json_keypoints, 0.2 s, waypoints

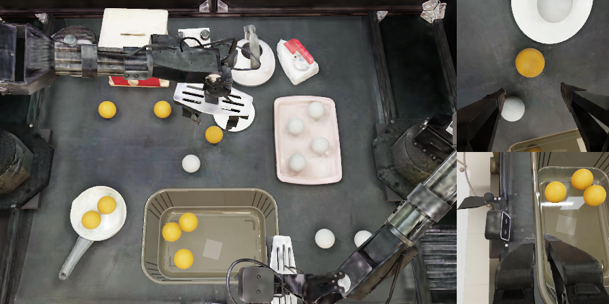R -261 -43 125, 6 71 -70, 100 -1 8, 7. L 68 1 91, 1 0 -100, -25 -97 0, 56. Camera -294 -12 867, 35 -2 -93, -3 -100 1
{"right": {"points": [-268.6, -128.1, 208.8, -274.4, -42.6, 123.6, -247.6, -42.9, 125.8]}, "left": {"points": [66.6, 0.9, 210.6, 58.2, -36.3, 90.6, 77.1, 37.4, 90.6]}}

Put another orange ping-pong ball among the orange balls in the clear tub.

{"right": {"points": [-266.3, -126.7, 208.2, -269.1, -42.6, 122.0, -249.1, -42.7, 123.6]}, "left": {"points": [74.1, -1.7, 192.4, 63.9, -38.3, 72.3, 83.4, 35.9, 72.5]}}
